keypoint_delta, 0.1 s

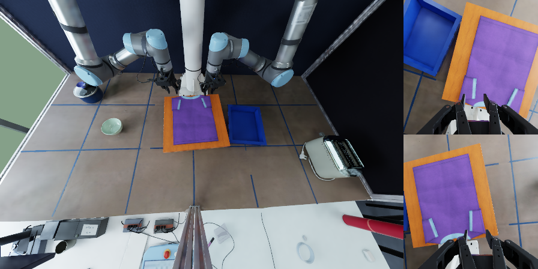R -163 578 569, 5 100 0, -100 5 7, 50. L 76 585 579, -4 100 -1, -93 -5 -37, 50. Camera 815, 5 91 41, 100 -5 0

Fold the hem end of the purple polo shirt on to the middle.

R500500500505500500496500500 L488534424520502483488498518
